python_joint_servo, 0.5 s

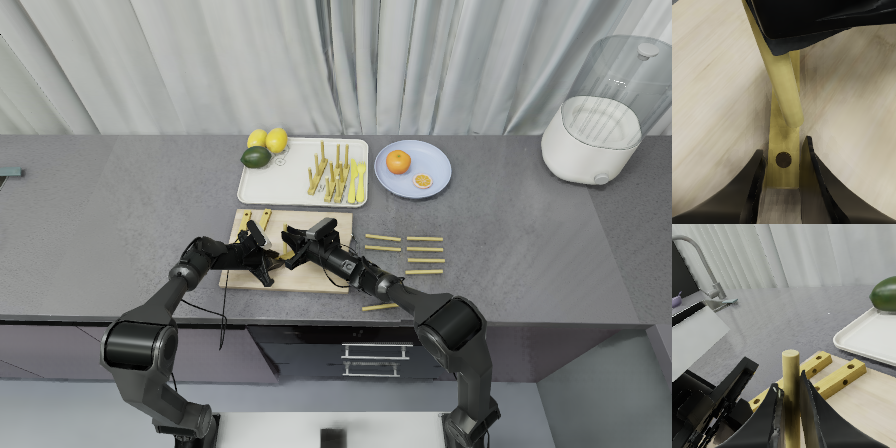R joints 38 109 -66 -28 -37 42, 386 97 119, 57 81 -11, 76 -57 -32, 8. L joints -6 94 -58 -58 43 92, 364 132 36, 36 -57 -73, -87 -50 -3, 17. Camera -137 -38 942, 56 2 -83, 0 -100 -3
right.servo_j([0.669, 1.905, -1.157, -0.481, -0.638, 0.729])
right.gripper.move(0.008)
left.servo_j([-0.104, 1.636, -1.012, -1.007, 0.754, 1.606])
left.gripper.move(0.017)

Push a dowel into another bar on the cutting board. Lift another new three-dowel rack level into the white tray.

right.servo_j([0.672, 1.892, -1.158, -0.456, -0.703, 0.732])
right.gripper.move(0.000)
left.servo_j([-0.099, 1.643, -1.002, -1.032, 0.772, 1.613])
left.gripper.move(0.000)
